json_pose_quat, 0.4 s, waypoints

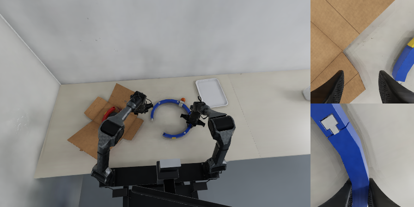R 287 -242 28, -16 9 -98, -49 -87 0, 18. L 382 92 92, 7 4 -100, 18 -98 -3, 43. Camera -99 27 1070, 49 -3 -87, -7 -100 0
{"right": {"position": [0.287, -0.242, 0.028], "rotation": [0.022, -0.964, 0.252, 0.087], "gripper": 0.018}, "left": {"position": [0.382, 0.092, 0.092], "rotation": [0.017, -0.995, -0.091, -0.037], "gripper": 0.043}}

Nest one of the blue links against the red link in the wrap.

{"right": {"position": [0.287, -0.242, 0.027], "rotation": [0.026, -0.963, 0.255, 0.088], "gripper": 0.000}, "left": {"position": [0.360, 0.047, 0.083], "rotation": [0.018, -0.985, -0.163, -0.051]}}
